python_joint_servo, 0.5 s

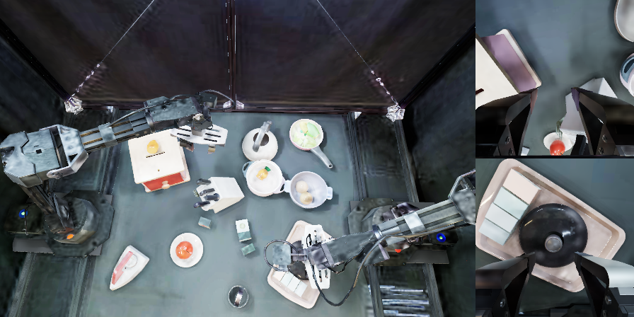R joints 19 -11 43 -1 57 19, -88 -226 69, 1 1 -100, 100 3 1, 47. L joints 29 17 -7 1 81 -54, 204 91 146, 1 4 -100, -16 -99 -4, 41. Camera -140 -26 922, 38 1 -93, 3 -100 0
right.servo_j([0.336, -0.189, 0.748, -0.015, 0.986, 0.334])
right.gripper.move(0.047)
left.servo_j([0.500, 0.300, -0.129, 0.024, 1.420, -0.936])
left.gripper.move(0.041)

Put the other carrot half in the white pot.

right.gripper.move(0.046)
left.servo_j([0.628, 0.138, 0.013, -0.049, 1.445, -0.899])
